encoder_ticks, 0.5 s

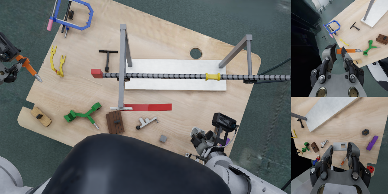R joints -16 -25 -31 -130 33 40 -20, 287 -149 136, 48 32 -82, 0 -93 -36, 45. L joints 139 -60 -143 -135 47 -36 -42, 281 429 311, 71 -13 -69, -44 -85 -29, 15. Camera 193 9 1092, 15 6 -99, 37 -93 0
1871,1761,1697,572,2424,2501,1821,45,3631,1369,416,518,2582,1638,1575,15

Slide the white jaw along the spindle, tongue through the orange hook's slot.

1967,1786,1485,486,1870,2646,1855,0,3585,1613,209,462,2175,1751,1310,0
